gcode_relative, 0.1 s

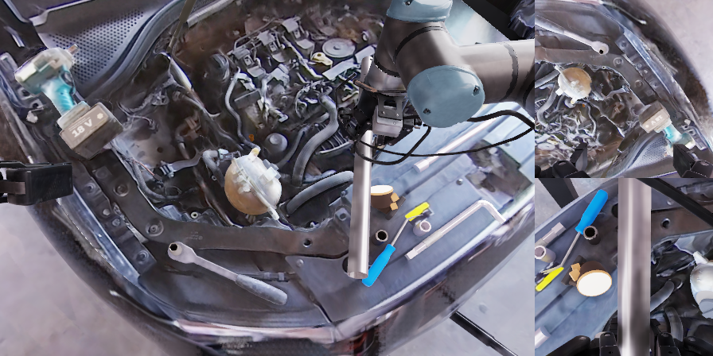R 571 -83 129, -17 2 -98, 17 98 -1, 34. L 374 360 438, 50 1 -86, 0 100 1, 87. Camera 218 113 793, 39 -1 -92, 1 -100 1

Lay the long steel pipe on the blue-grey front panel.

T1 G91 G1 X9.4 Y-28.1 Z-1.0 A-0.2 B-0.9 C-3.1 S0.0
